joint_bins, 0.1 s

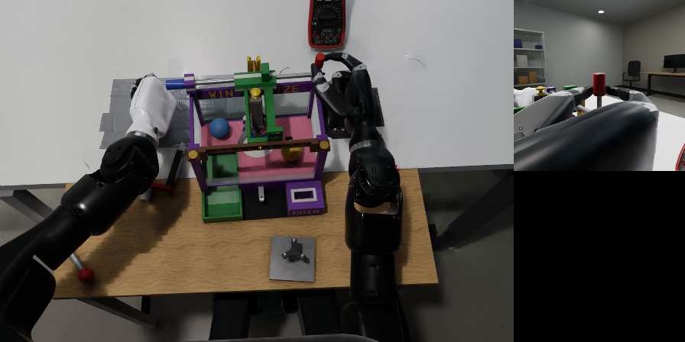R joints -45 3 -17 16 -4 17 2, 617 -98 234, 57 77 29, 81 -59 -1, 12, tips -6 93 167, -6 132 175, -16 97 119, -34 98 119, -51 98 109. L joints -64 34 -61 23 81 6 -29, 638 218 83, 53 53 -66, 77 -63 12, 38, tips -14 90 170, -15 151 177, 1 103 122, 22 107 121, 38 110 118. Camera 149 -7 872, 40 1 -92, -3 -100 -3

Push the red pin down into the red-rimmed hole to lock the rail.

128 128 128 130 128 126 128 0 128 128 128 128 128 128 128 128 128 128 128 128 128 128 128 128 128 128 128 128 128 128 116 128 128 128 128 128 128 128 128 128 128 128 128 128 128 128
